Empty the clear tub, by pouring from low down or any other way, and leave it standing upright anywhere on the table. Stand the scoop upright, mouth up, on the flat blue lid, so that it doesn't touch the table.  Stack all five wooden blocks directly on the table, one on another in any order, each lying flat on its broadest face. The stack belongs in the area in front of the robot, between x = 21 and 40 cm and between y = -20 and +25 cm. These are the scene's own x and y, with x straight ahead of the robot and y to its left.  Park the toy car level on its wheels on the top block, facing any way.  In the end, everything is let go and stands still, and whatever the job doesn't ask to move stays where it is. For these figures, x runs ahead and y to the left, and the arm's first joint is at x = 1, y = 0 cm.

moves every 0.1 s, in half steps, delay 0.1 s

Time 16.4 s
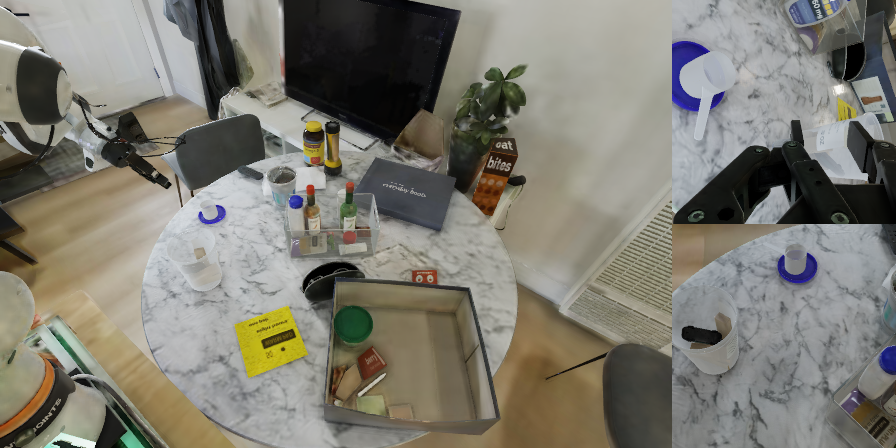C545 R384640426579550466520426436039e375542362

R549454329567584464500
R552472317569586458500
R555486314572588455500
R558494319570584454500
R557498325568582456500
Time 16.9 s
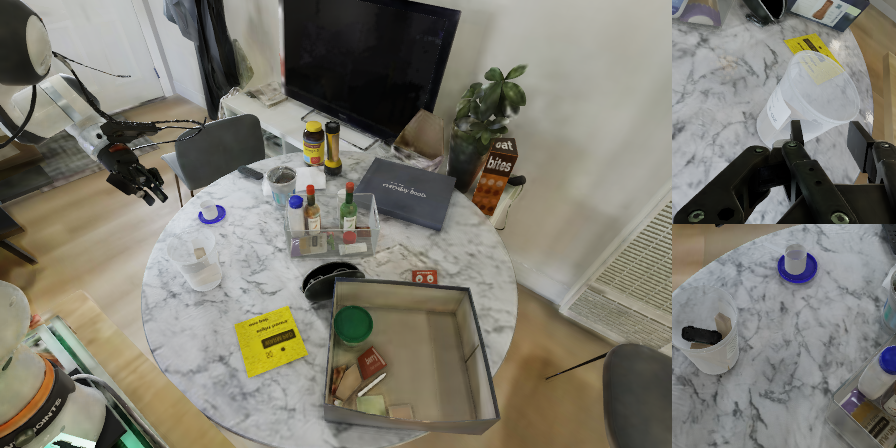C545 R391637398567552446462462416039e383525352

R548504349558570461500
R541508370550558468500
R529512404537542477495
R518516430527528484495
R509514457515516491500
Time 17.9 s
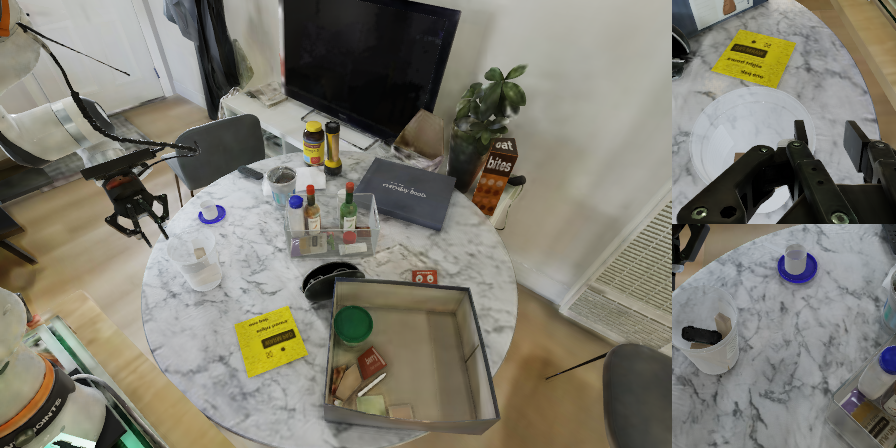C545 R399641375556557440427500432033e387513340

R501498496
R501498496
R501498496
hold
hold
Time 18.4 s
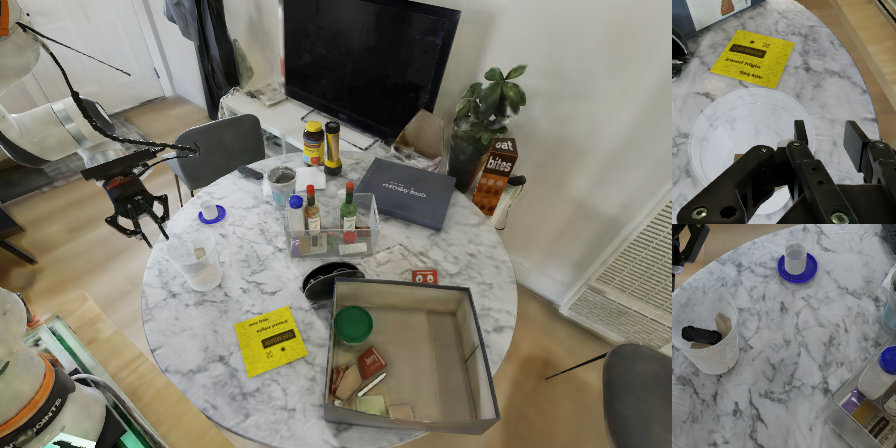C545 R399641374555557439426500433033e387512340

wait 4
R500502500
R502506499
R505514495
R510522492
R515534490
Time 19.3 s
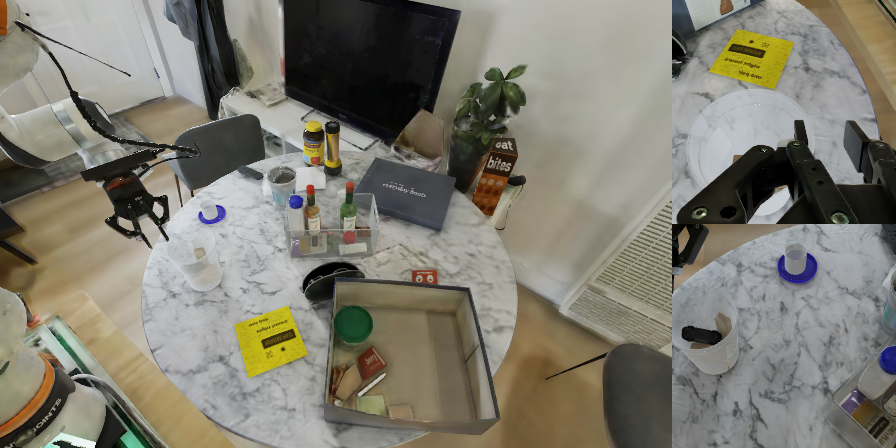C545 R399642374555558439426500433033e387512339

R520542487
R520546489
R521544491
R519536497
R518530503499494498500
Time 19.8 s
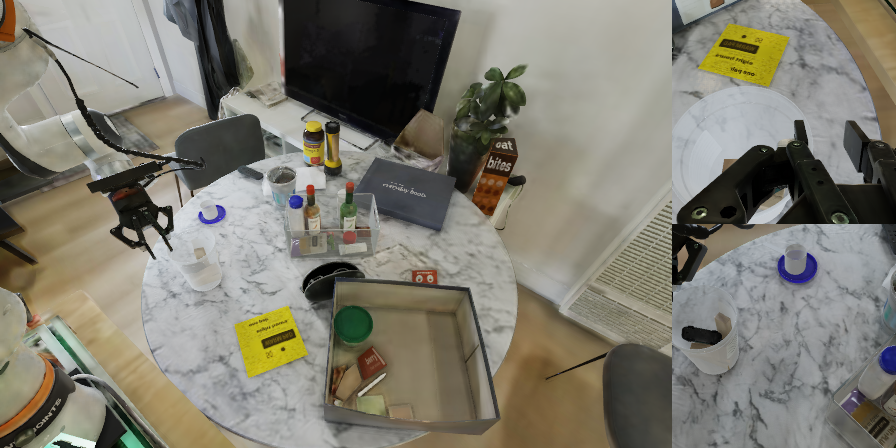C545 R401648370553558438425499434033e388513340

R515520506499494498500
R514516508499494498500
R514512510499494496500
R514510510499494496500
R514510510499494496500
R512510509
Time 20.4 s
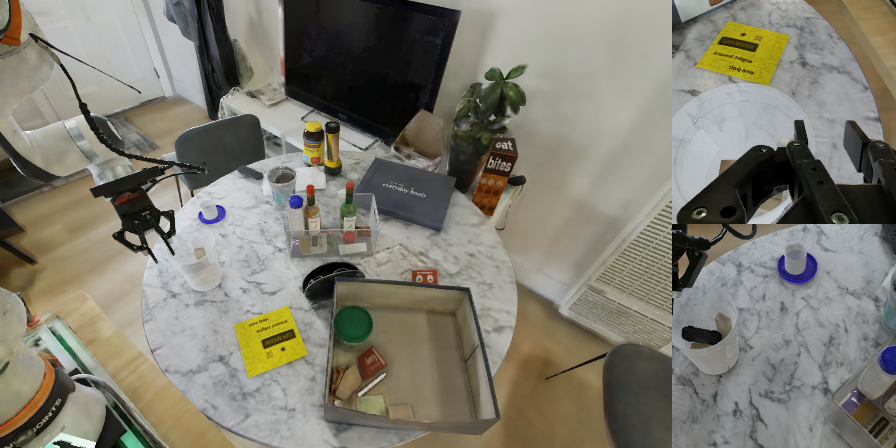C545 R402649370553558439425499434033e388514341

R508510508501496498466
R504508507501498498466
R502504507500500500469
R500502506500502500479
R498500506500502500489
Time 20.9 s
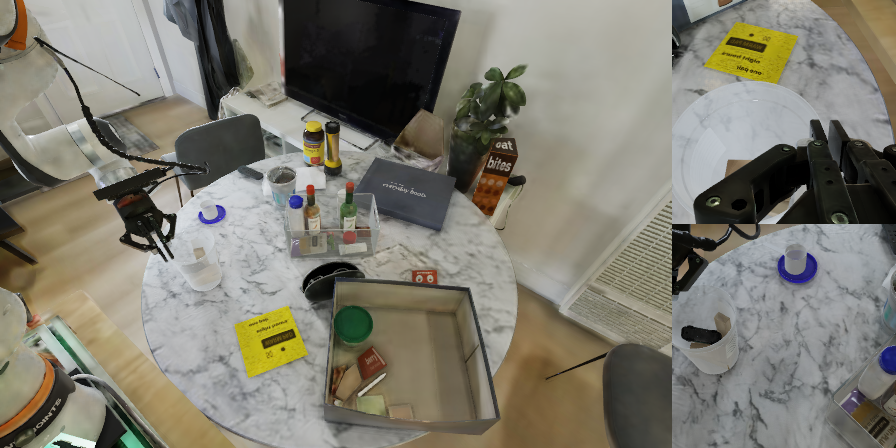C545 R403651370556557440427500432008e388515343

R497498503500500500494
R498498501500500500494
R496498499500500500494
hold
hold
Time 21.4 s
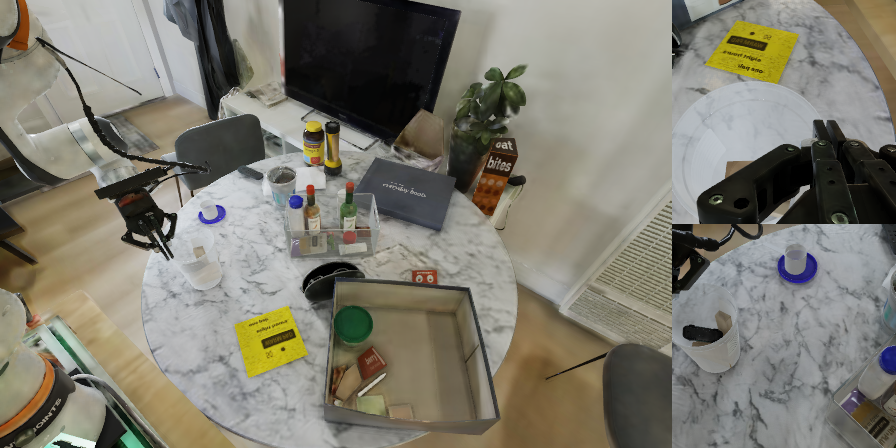C545 R403651371555558440426500432005e389515343

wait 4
R501494498
R501490498
R503480497496496501494
R505472497493490502494
R509462496488478505494
R513452497483466508494
R518450494477452508494
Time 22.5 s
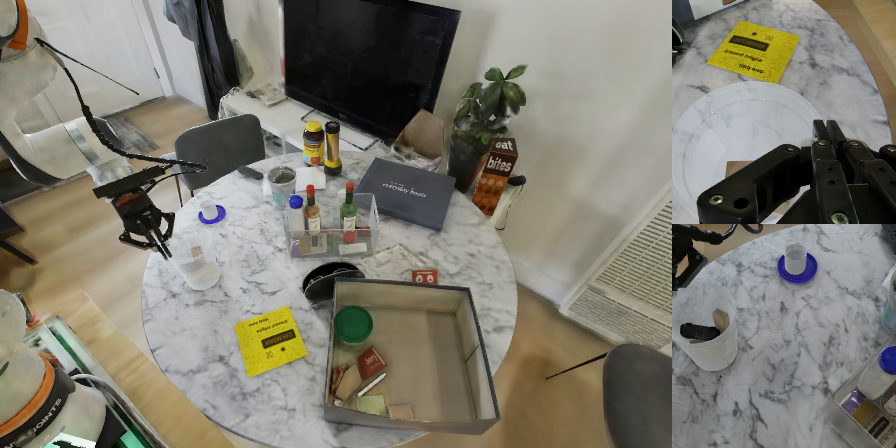C545 R403649371558556442431496428005e388515342

R521450491474442512494
R524452488470434513494
R525454484468430512494
R525456484467428514494
R523458485469428515494
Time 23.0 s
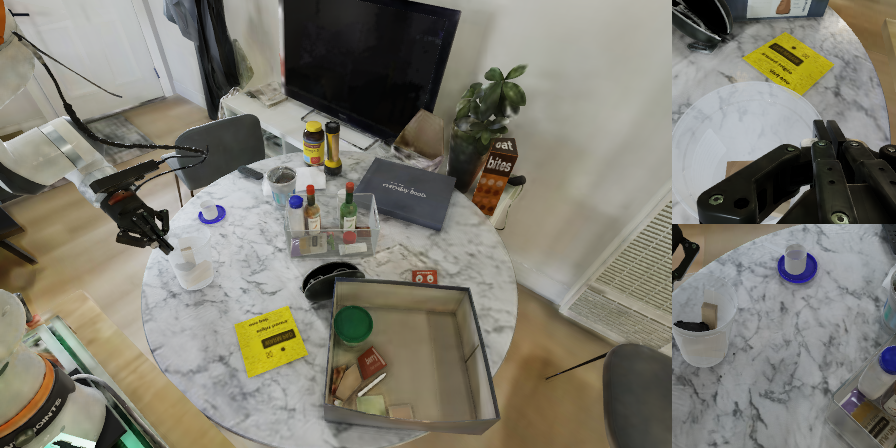C545 R406644371574552456463477410005e386511337

R522460487469428517494
R520460487469426517494
R520462487467428516494
R521464485465428516494
R523470485460434510494
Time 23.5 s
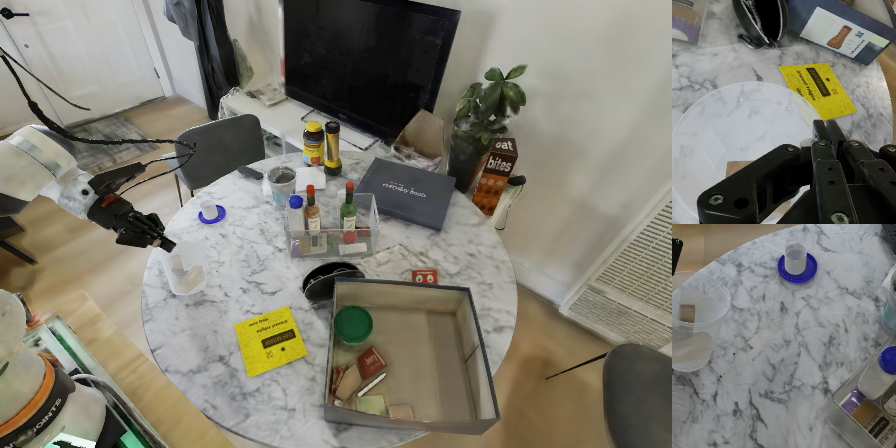C545 R408641370583552479504457410005e384505328

R523474483455438507494
R523484483448446501494
R521494485441452497494
R521502485436458491494
R522508487434462485494
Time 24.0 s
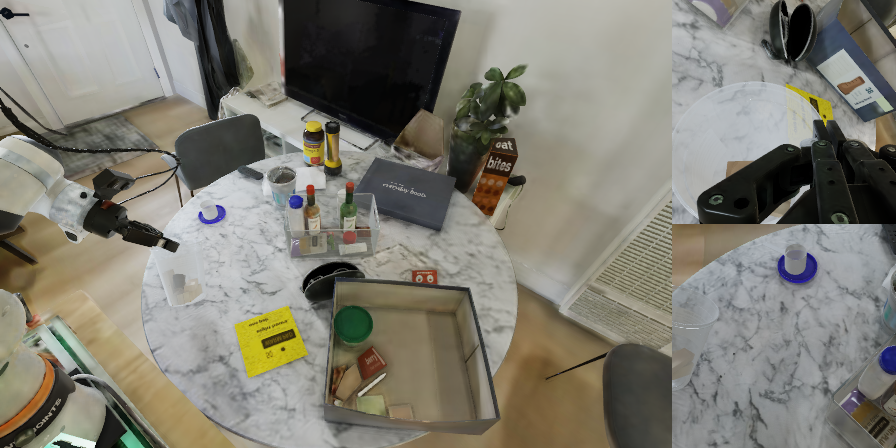C545 R412639368587549490529435430005e383503324

R520518487431466480494
R517526490428468475494
R512536495427472472494
R511544499428476468494
R510548503430482469494
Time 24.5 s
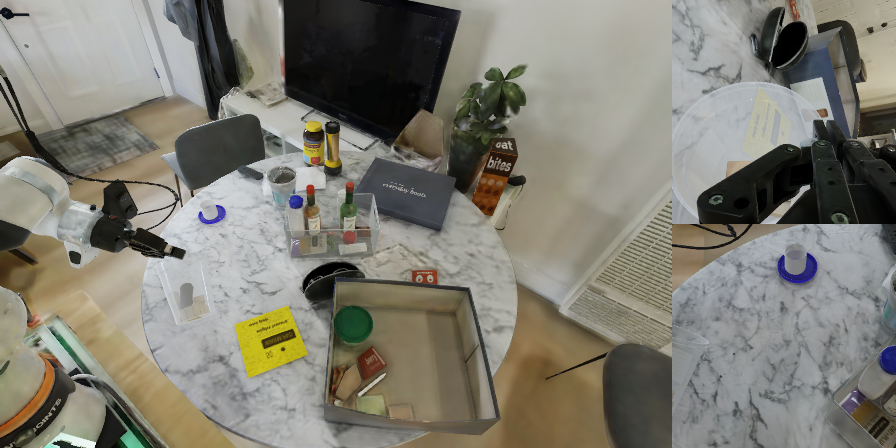C545 R416642365594534492529410467005e384510335

R511550507432484468494
R511542511440488470494
R512534516443490473494
R518520519449492480494
R523510521452492487494
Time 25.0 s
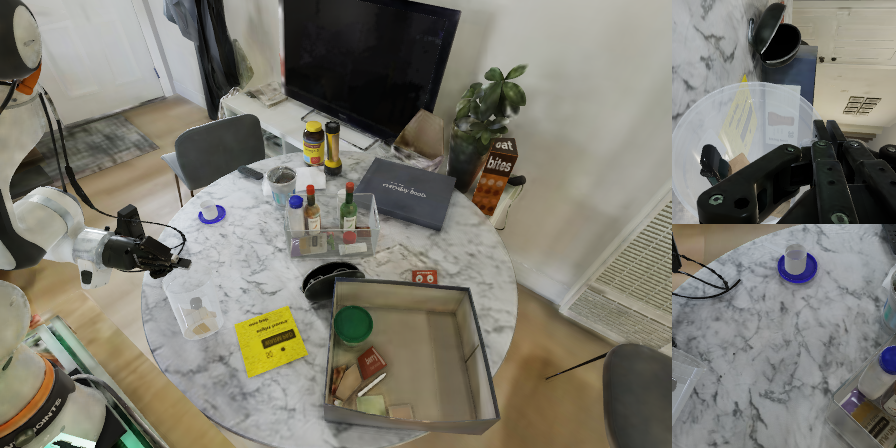C545 R417652366599515492515401505005e382526353

R534500519453492496494
R543494518452492502494
R552490514450492508494
R558490507451494512494
R564490502452494516494
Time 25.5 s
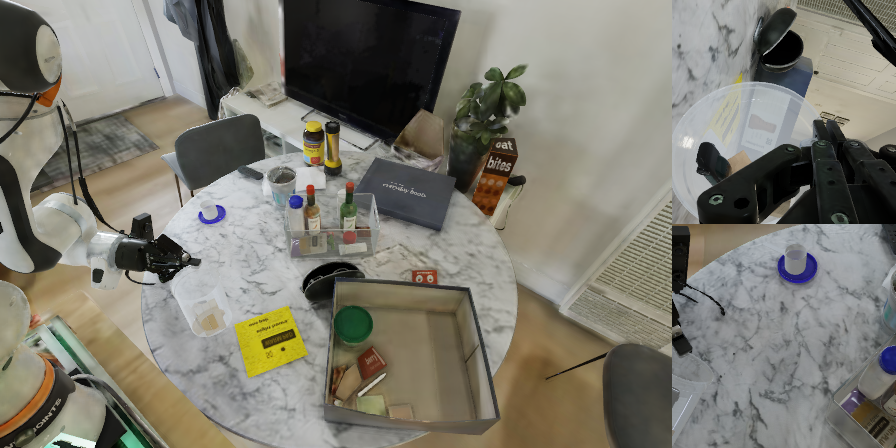C545 R422654369599514493515406531005e384530356

R565486497454494517494
R565484490456492517494
R563482488457492515494
R560484485459490516494
R558486482459490516494
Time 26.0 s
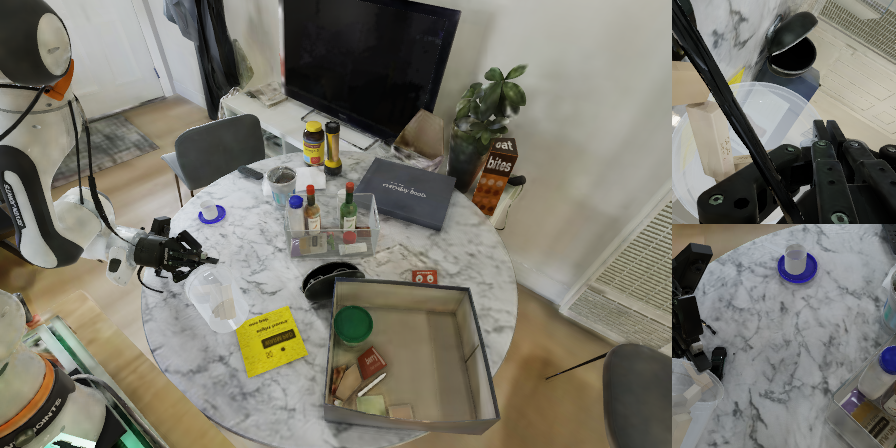C545 R431654370598519492521416550005e390527353

R552488483463490515494
R546488483468492512494
R535488484475494510494
R526490486479494509494
R518490488483496508494
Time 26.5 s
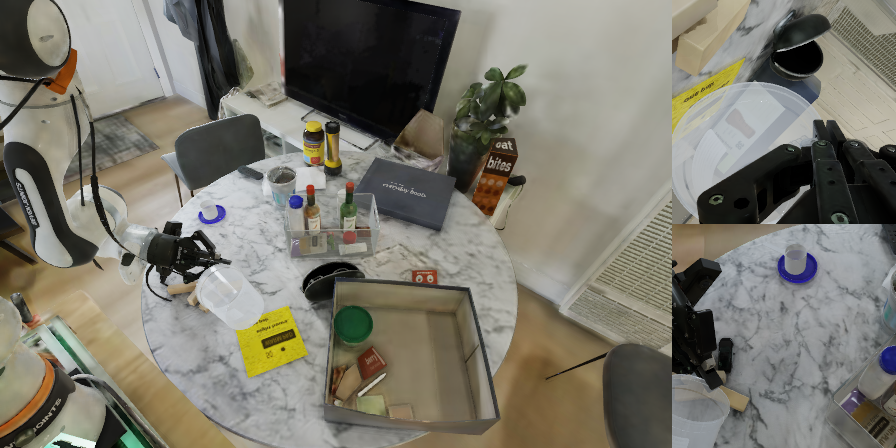C545 R438654369597523492523426564005e394523350

R514490487488496507494
R511490489490496506494
R511490489491498504494
R511490489491498504494
R511490489491498504494
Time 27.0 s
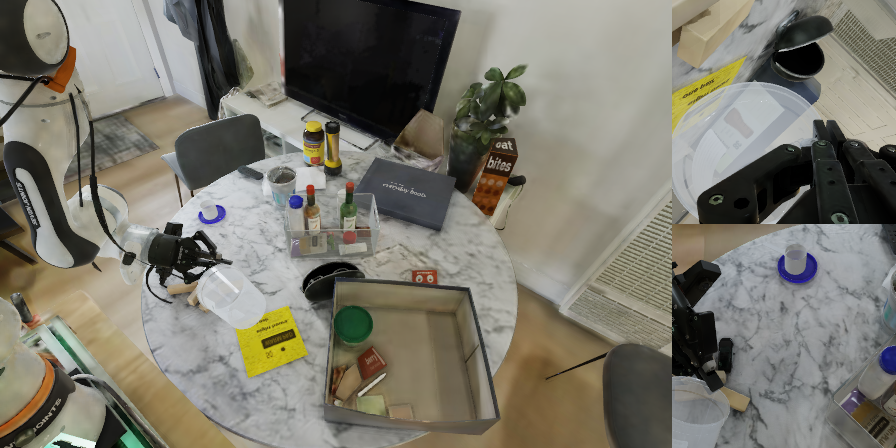C545 R439654369597524492523429567005e394522349

R511490490493498504494
R505490495
R501492498
R498496501
hold
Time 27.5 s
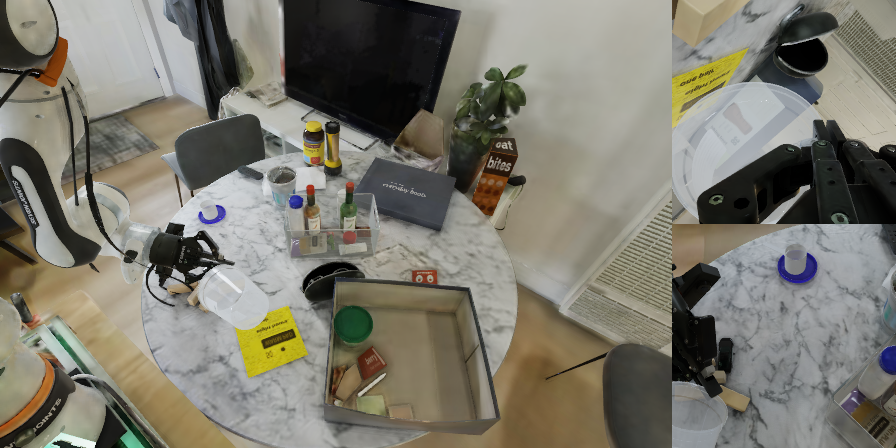C545 R440652367596526492525432569005e394520347

R497504503
R498504501
R499504502
R500504500
R500504500
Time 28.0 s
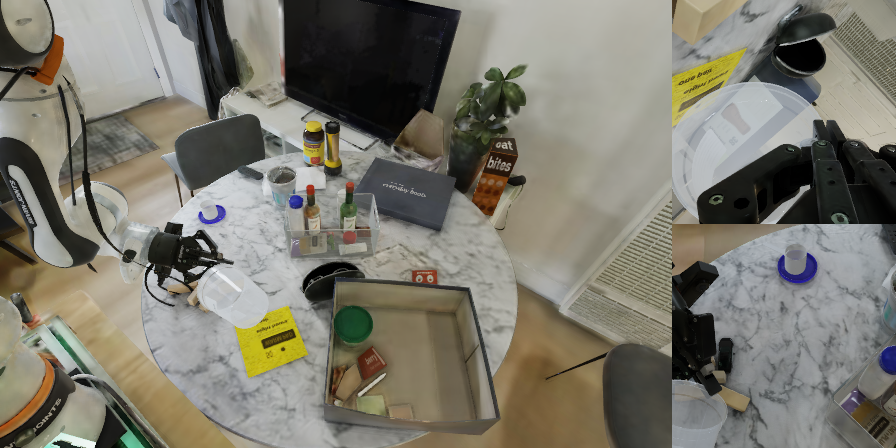C545 R440652368596526493524432569005e394519347

R500504500
R500504500
R500504500
R500504500
R499504502
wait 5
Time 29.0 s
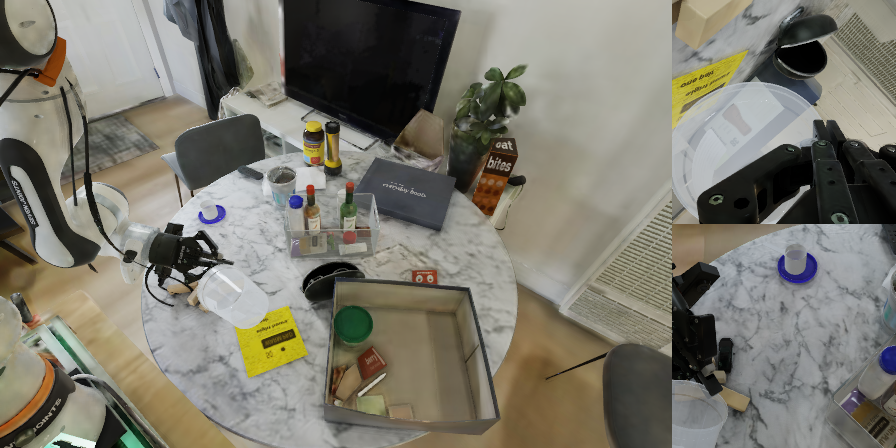C545 R440653368596526492524432569005e394520347

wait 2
R501492498504502499494
R501486498508504500494
R501470498518508501494
R500454500526512503494
R499432512540518504494
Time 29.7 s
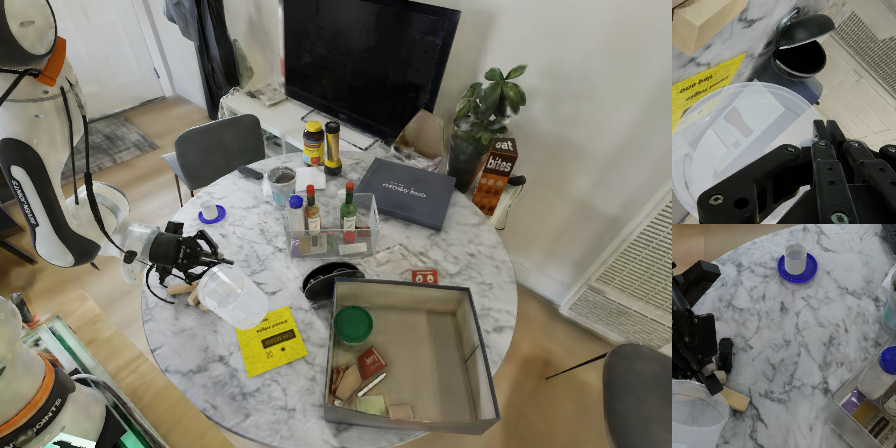C545 R440652369596526493525428565005e394519346

R497416520552524507494
R492404537567530514494
R490396553578534517494
R487396579587536517494
R486398600593540516494
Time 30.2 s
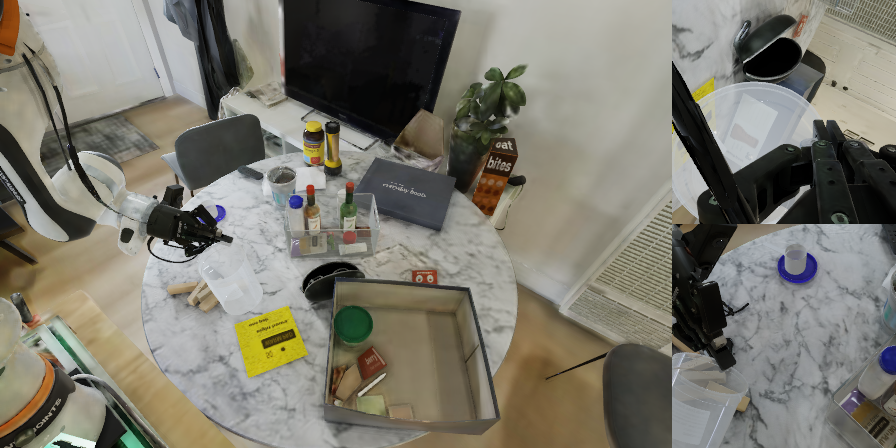C545 R440637379594533490535410525005e392509335

R485408618595540517494
R484418630597542517494
R480434638596542519495
R475446640596542519495
R468464645594542519495
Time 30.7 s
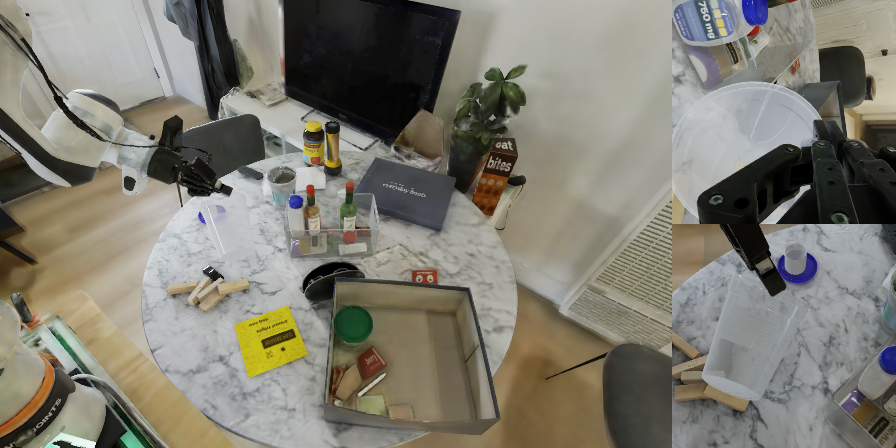C545 R437623401589545493540415467005e390504327

R461478647592540518495
R449502652589540517495
R440520656586540519495
R432538656582538518495
R430550657578536517495
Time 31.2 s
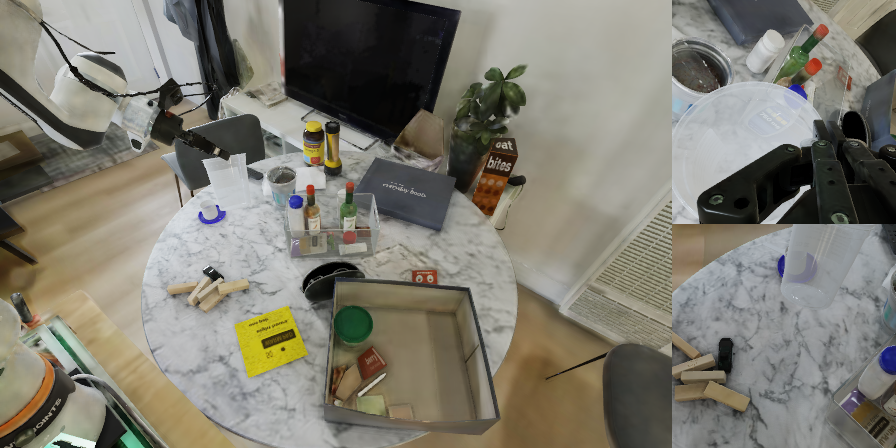C545 R430618431584554504532457416005e391509334

R436560642569532514495
R445566630561528512495
R459574607549522509495
R470578589540518506495
R483584564528512503495
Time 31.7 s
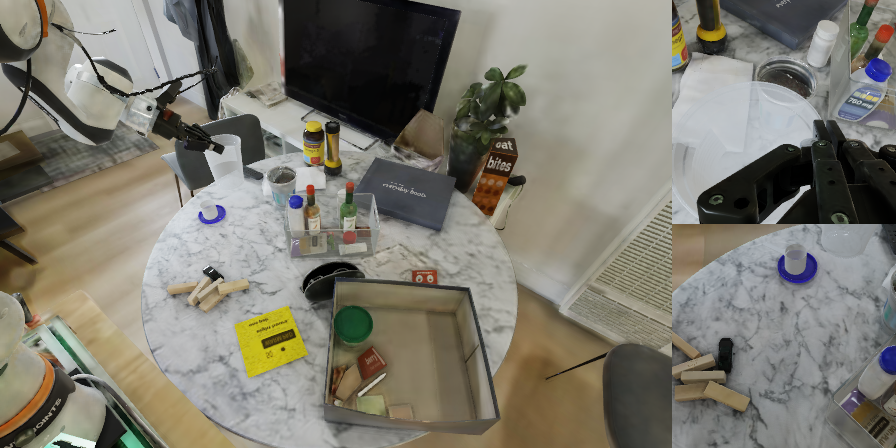C545 R420628449581557509519489402005e390520348

R492586547520506503495
R496582532512502501495
R500576525508500502495
R499562520506500502495
R499552520506500502495
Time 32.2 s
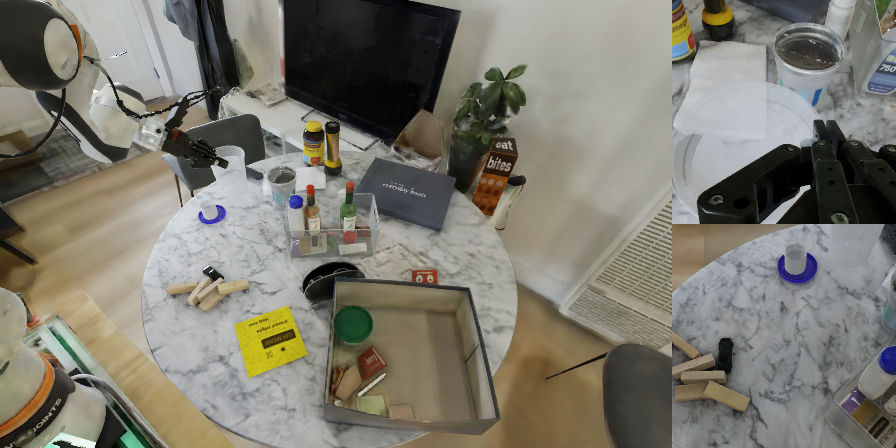C545 R418645454581557510515497401005e390531357

R497536520506498502495
R497524520506498502495
R497512518506498502495
R498506516506498502495
R498502516506498502495
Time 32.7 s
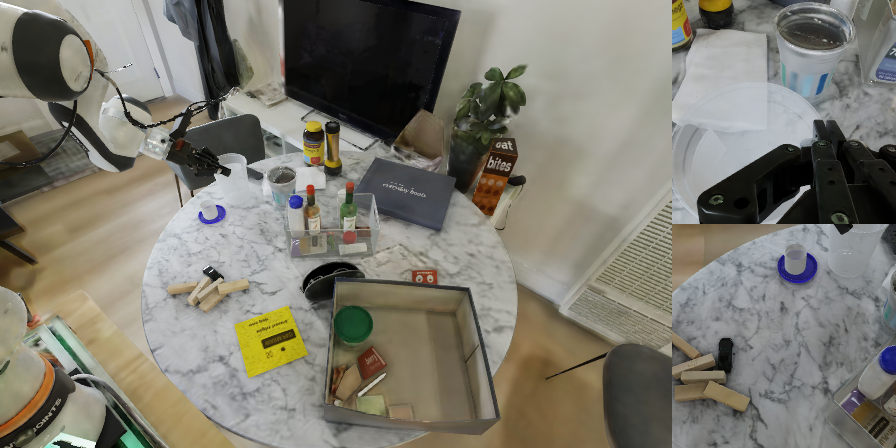C545 R418650454582557510514497401005e390535359

R496502514506498502495
R496502514
R497502512
R499500510
R500500508
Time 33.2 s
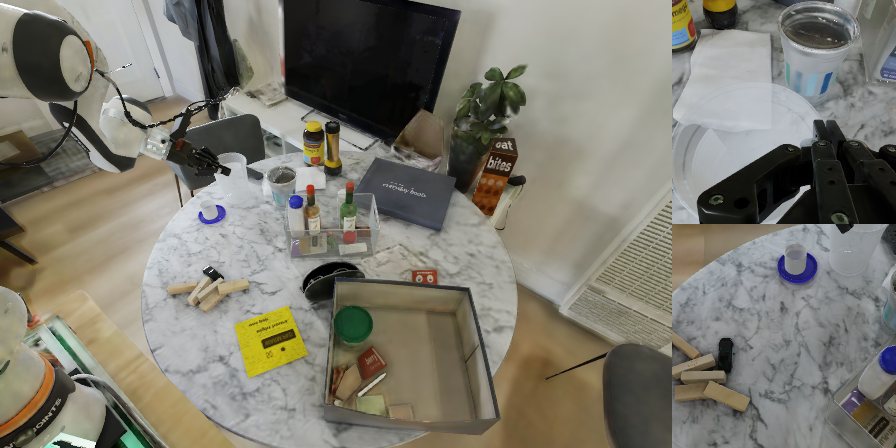C545 R418650455581557512515499401005e390535359

R499500504
hold
hold
hold
R500498500500500500525
R501498498500500500525
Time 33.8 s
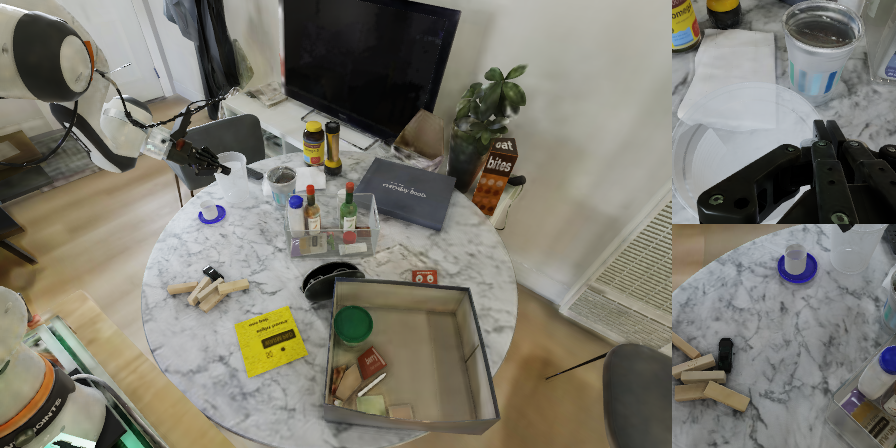C545 R418650456581557513515500401005e390535359

R502498499500500500523
R501498498500500500514
hold
hold
hold
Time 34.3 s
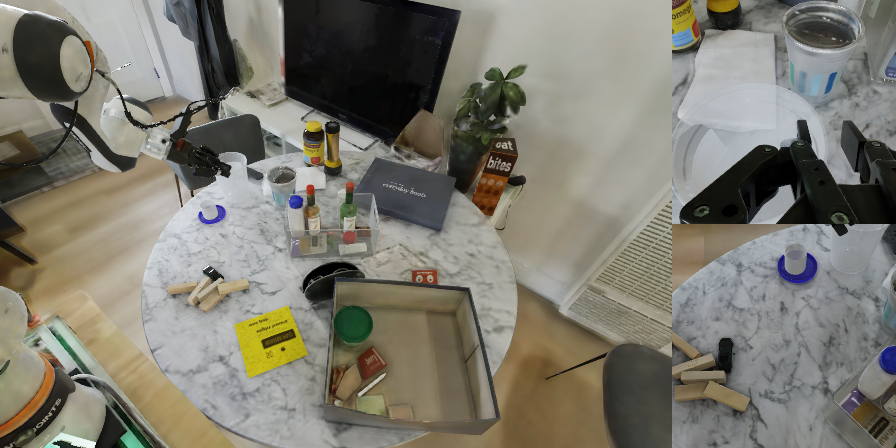C545 R418650456581557513515500401030e389535359

R499496498
R497492497
R493482496
R489470495499502502500
R488456482503512503500
R490448468505520505500
R493440442508538508500
R494434422511550511500
R496438398517568515504
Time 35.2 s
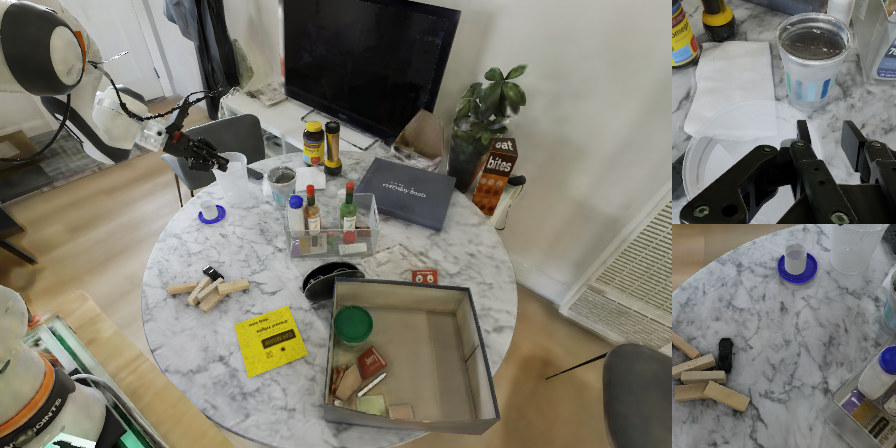C545 R417644455581558508506506400030e389532357

R498444382520580518500
R503458364525594521512
R507470355529604524509
R508484351531610525515
R506492351532612527508
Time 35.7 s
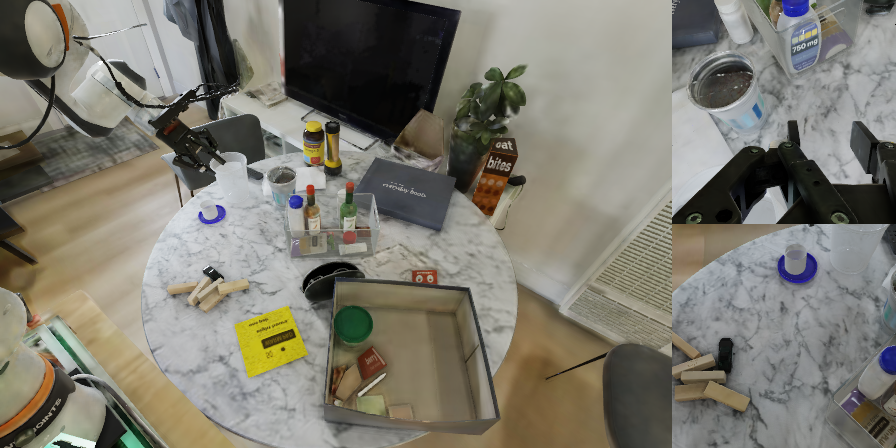C545 R419636435567570476448522418045e392524351

R500502353533612525513
R493508355533612525507
R487514362537610526513
R484516363537610526507
R486516364537610526513
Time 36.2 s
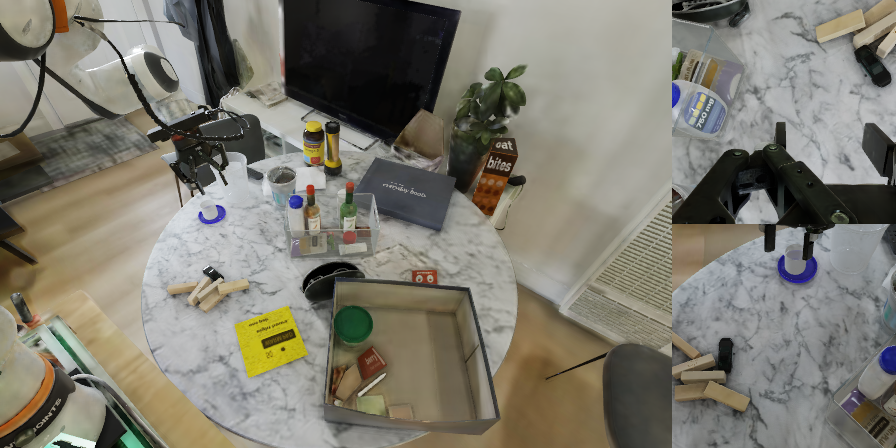C545 R421638416534584458407524471063e398516342

R486512364537608524507
R484508374534598521513
R481506383530590518506
R479502401525574515512
R479500416521562514506
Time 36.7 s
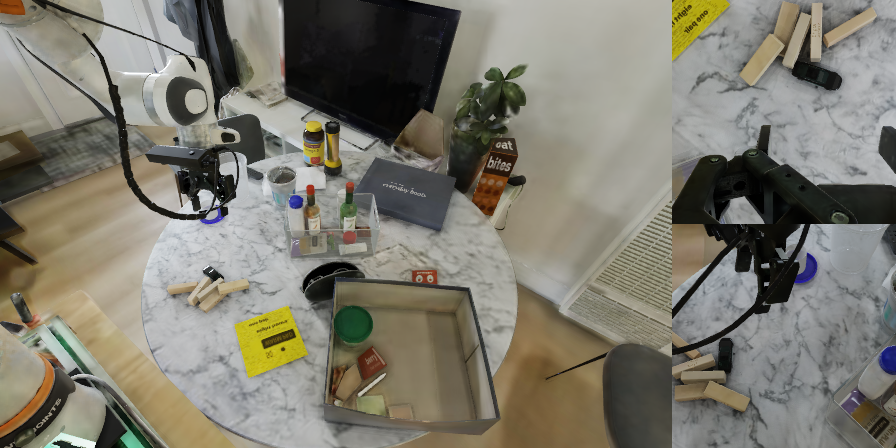C545 R422643396495595470409508541079e401505326

R480496437516544510509
R480496451511530507500
R482494468507518506500
R483494479503510505500
R485494486503506505500
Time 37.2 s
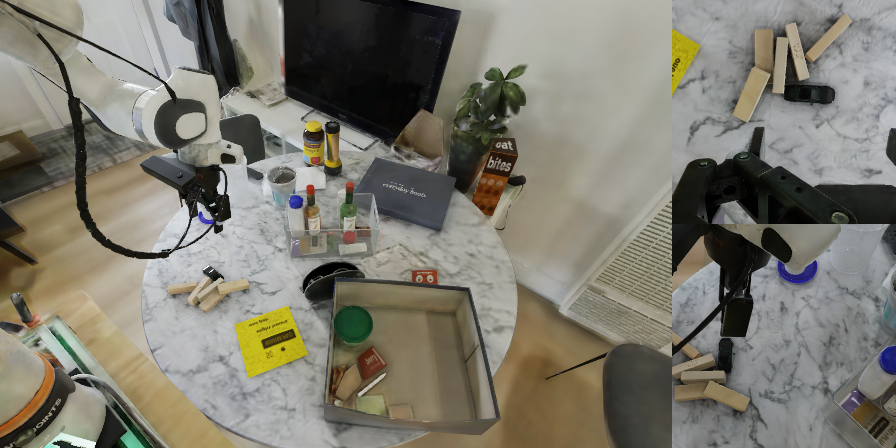C545 R421643389487597478418502558088e399501318

R486494490
R486496490
R488496491
R490496491
R493496494
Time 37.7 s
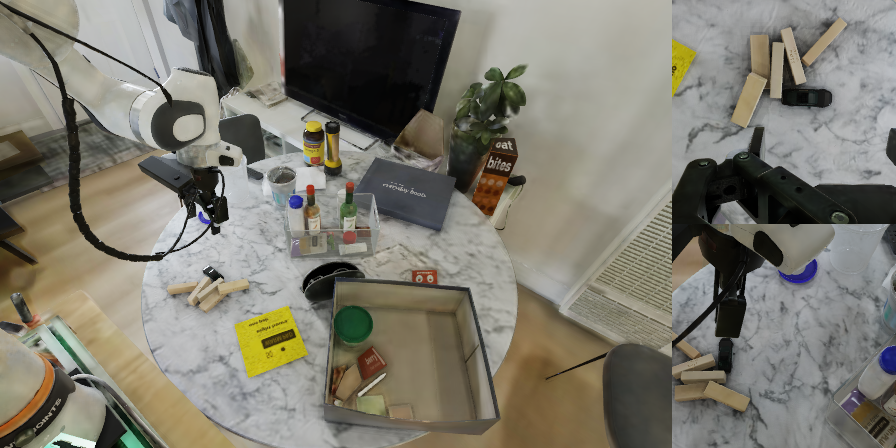C545 R420643388485597479420501560088e399501317

R494496498
R496498501
hold
hold
hold
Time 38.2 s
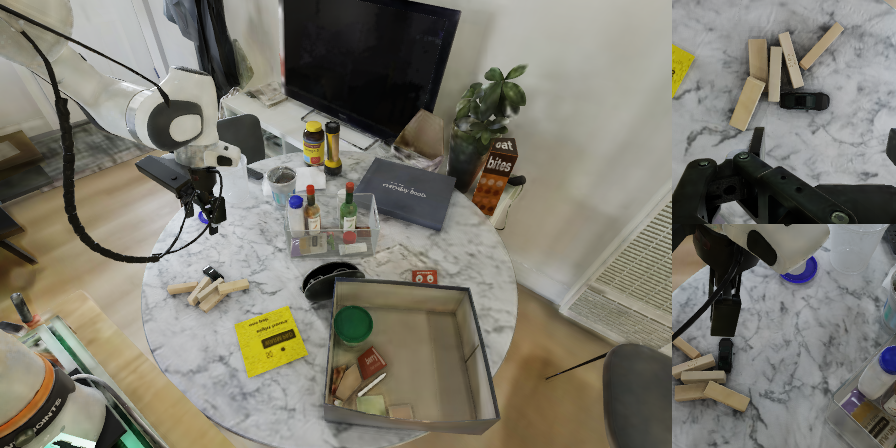C545 R419642387484597479420500560088e398500316

hold
R499506496501498498500
R496510491
R490522475505492495500
R487532462508488494500
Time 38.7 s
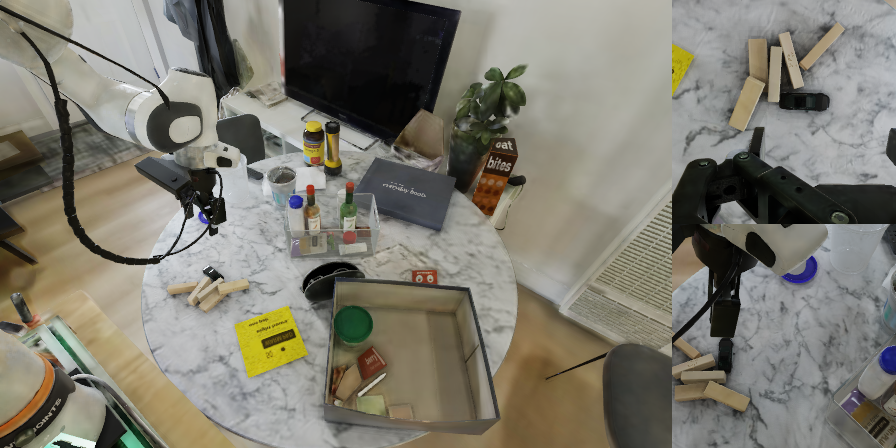C545 R419644386485597480419499559088e398500315

R480546441513480491494
R474556425517476490494
R470564409520472487479
R466570400523470485484
R467570404521470485470
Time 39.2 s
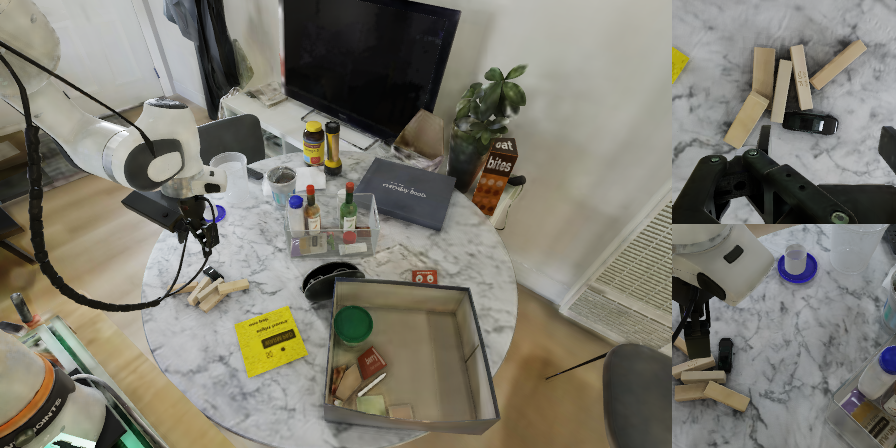C545 R415654376491599488413498549074e397500314

R470568411518470486481
R474558433515474490475
R478556451512480493483
R485548471507490496493
R487542486
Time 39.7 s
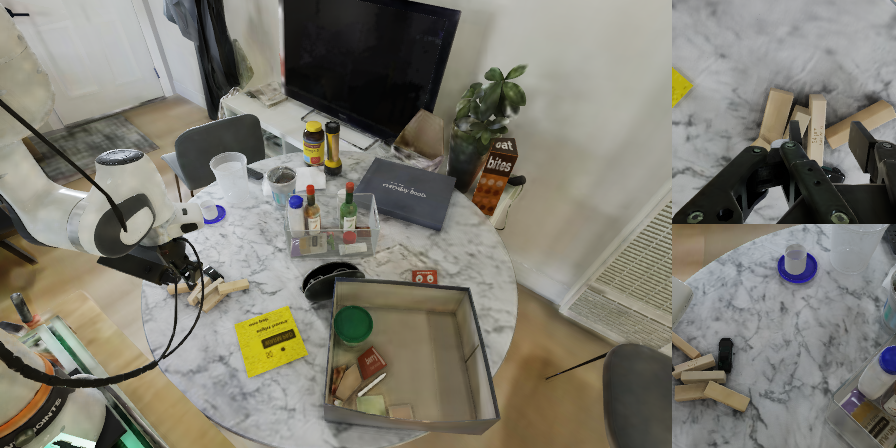C545 R411665362500600499406500534041e398500315

R490532499
R495526505
R498518508
R502514509
R502512509
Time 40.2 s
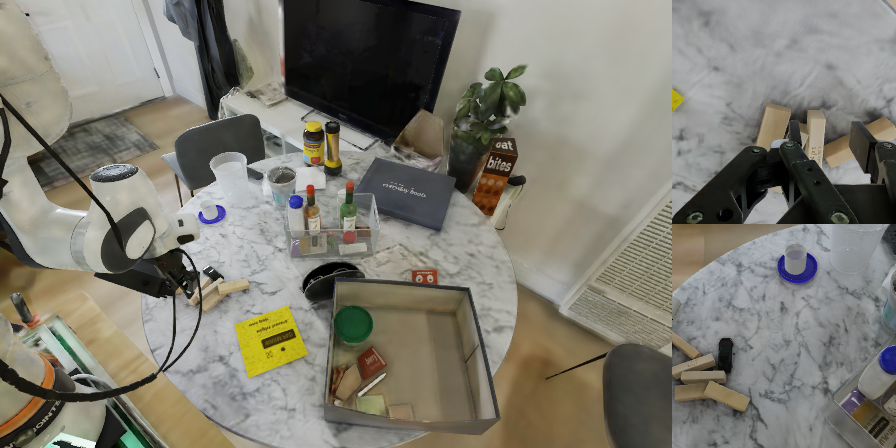C545 R409668359500600501406499533041e400503321

R502510509
R502510509
R500510508
R500508506
R501506502
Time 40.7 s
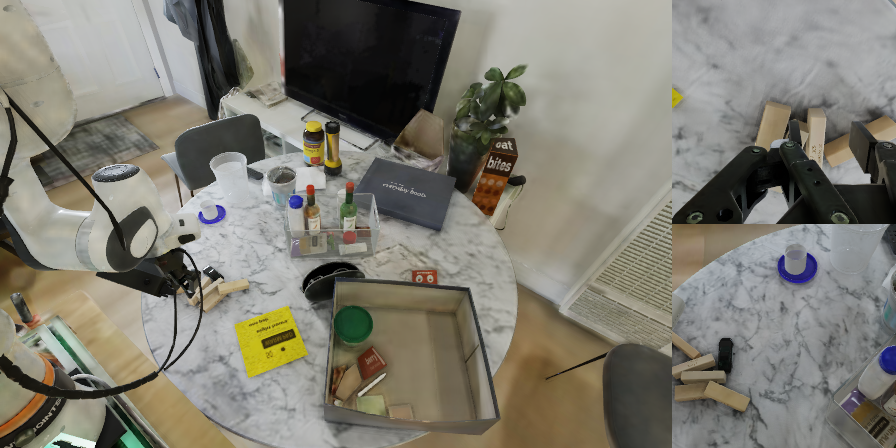C545 R410669360500600500406500533041e400503322

hold
hold
hold
hold
hold
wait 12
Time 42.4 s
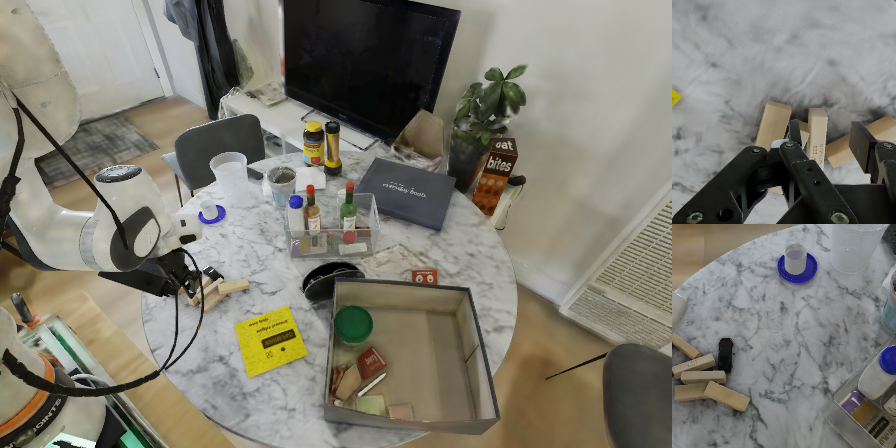C545 R410670361500600500406500533041e400504323

hold
hold
hold
hold
R500504500500498500484
R500508500500498500484
